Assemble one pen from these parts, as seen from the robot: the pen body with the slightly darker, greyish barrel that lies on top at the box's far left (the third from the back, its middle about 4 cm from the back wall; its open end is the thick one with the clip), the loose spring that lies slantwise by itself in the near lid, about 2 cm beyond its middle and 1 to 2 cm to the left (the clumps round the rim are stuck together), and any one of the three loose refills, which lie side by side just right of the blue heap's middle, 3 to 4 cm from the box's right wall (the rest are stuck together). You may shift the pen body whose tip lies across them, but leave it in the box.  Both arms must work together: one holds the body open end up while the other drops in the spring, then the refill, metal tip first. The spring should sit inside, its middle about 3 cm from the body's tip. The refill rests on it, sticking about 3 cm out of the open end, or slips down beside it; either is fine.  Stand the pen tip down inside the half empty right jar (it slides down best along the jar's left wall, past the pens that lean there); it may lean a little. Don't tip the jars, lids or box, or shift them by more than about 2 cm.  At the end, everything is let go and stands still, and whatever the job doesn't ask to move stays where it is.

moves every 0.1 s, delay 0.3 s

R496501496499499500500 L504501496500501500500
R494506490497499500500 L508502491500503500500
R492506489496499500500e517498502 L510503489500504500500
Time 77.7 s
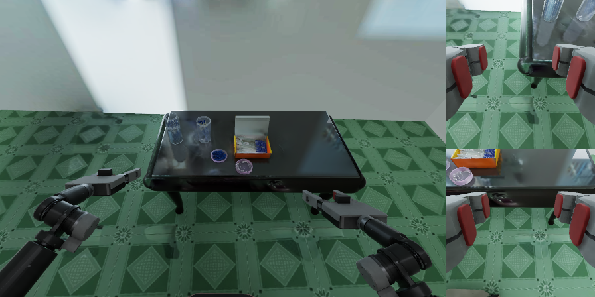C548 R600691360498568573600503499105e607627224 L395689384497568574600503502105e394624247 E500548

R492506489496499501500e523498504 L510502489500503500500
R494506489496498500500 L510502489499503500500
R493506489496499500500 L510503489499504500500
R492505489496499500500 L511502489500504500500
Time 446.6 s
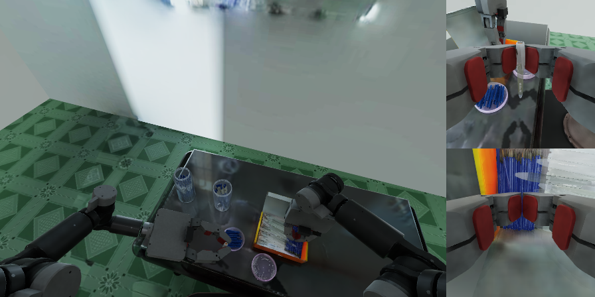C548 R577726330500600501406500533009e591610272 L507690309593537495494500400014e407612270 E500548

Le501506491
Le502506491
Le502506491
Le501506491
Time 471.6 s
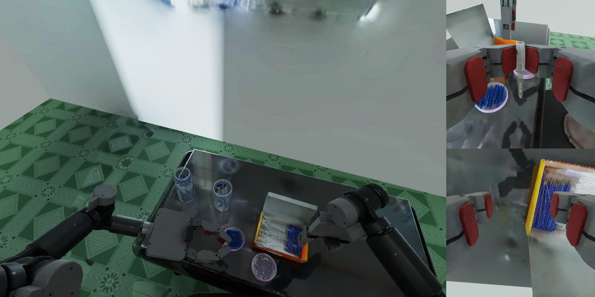C548 R592714318501600506402500519096e598621254 L507690310593537495494500400013e408612270 E500548

Le504506491
Le505506491
Le505506491
Le505506491
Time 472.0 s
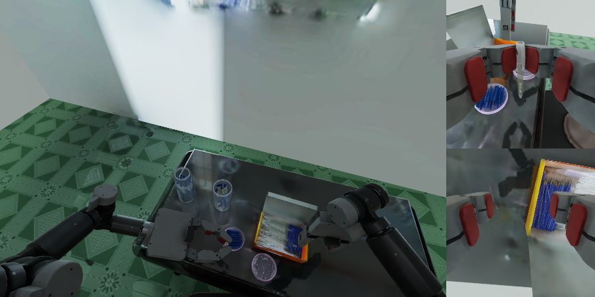C548 R592714318501600506402500519096e598621254 L508690309593537495494501400013e408612271 E500548

Le505506491
Le505506491
Le505506491
Le505506491
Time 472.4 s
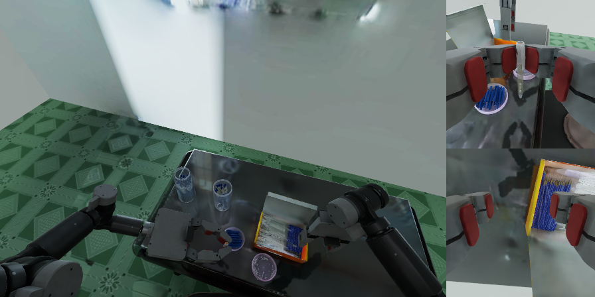C548 R592714318501600506402500519095e598621254 L508690309593537495494501400013e408612271 E500548

Le504506491
Le504506491
Le503506491
Le503506491
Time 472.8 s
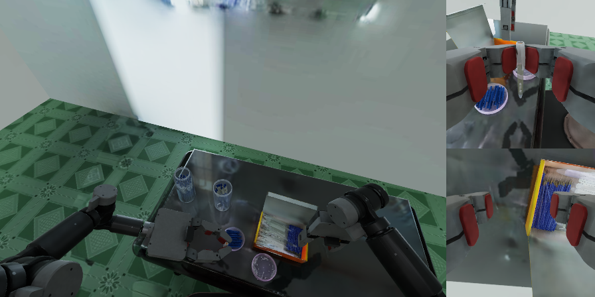C548 R592714318501600506402500519096e598621254 L507690310593537495494501400013e408612271 E500548

Le504506491
Le505506491
Le505506491
Le505506491
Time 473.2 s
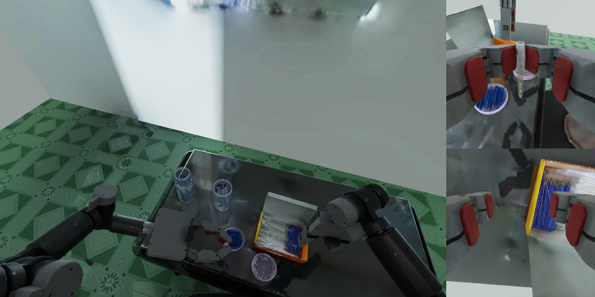C548 R592714318501600506402500519097e598621254 L508690309593537495494501400013e408612271 E500548

Le504506491
Le504506491
Le503506491
Le503506491
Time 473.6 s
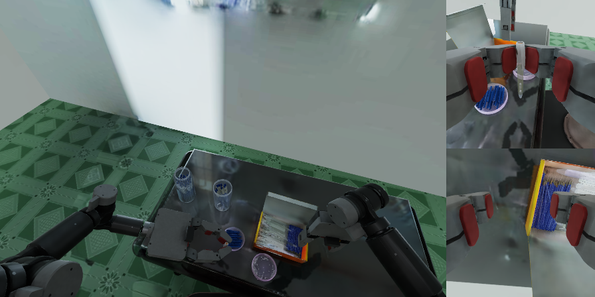C548 R592714318501600506402500519095e598621254 L507690310593537495494500400013e408612271 E500548

Le504506491
Le505506491
Le503506491
Le504506491
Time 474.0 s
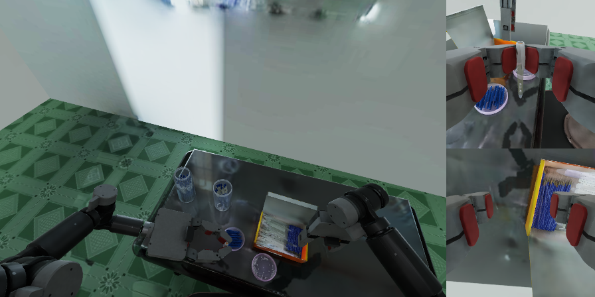C548 R592714318501600506402500519096e598621254 L507690310593537495494501400013e408612271 E500548

Le504506491
Le505506491
Le503506491
Le504506491
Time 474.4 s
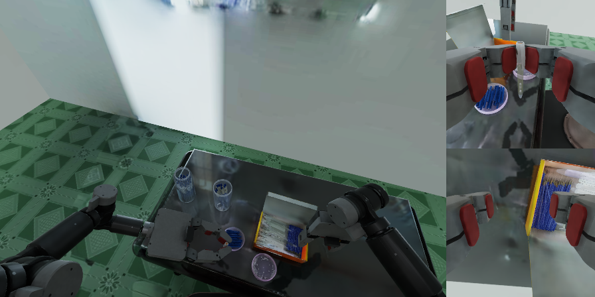C548 R592714318501600506402500519096e598621254 L507690310593537495494501400013e408612271 E500548

Le503506491
Le504506491
R501503497499503501500 Le504506491
R502506494498506501500 Le504506491
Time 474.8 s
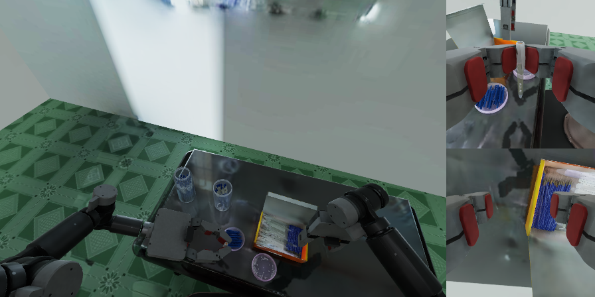C548 R592714318501600506402500519096e598621254 L507690310593537495494500400013e408612271 E500548

R503506494498506500500 Le505506491
R502506495498505500500 Le505506491
R501506495498505501500 Le505506491
R502505496498505501500 Le505506491
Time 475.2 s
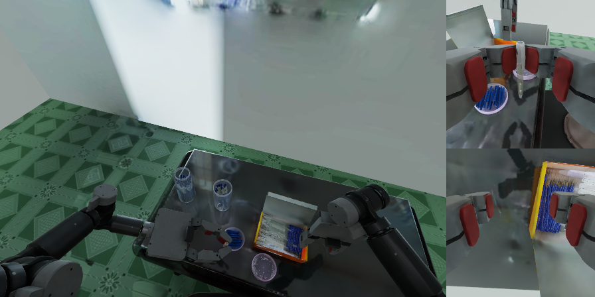C548 R593715316501600504403500526097e598621253 L508690309593537495494501400013e408612271 E500548

R502504496498504500500 Le505506491
R501503498 Le505506491
R500503500 Le505506491
R500504500 Le505506491
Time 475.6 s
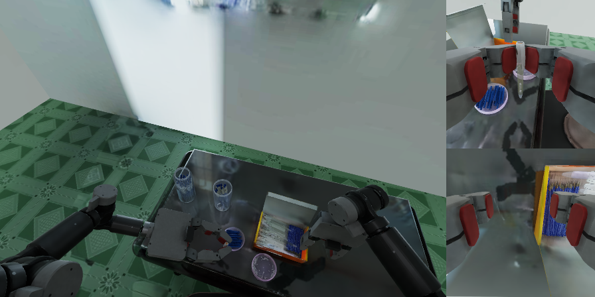C548 R594718314501600501405500533095e597621254 L508690310593537495494501400013e408612271 E500548

R500505499 Le505506491
R500504500 Le505506491
R500503500 Le505506491
R500503500 Le505506491
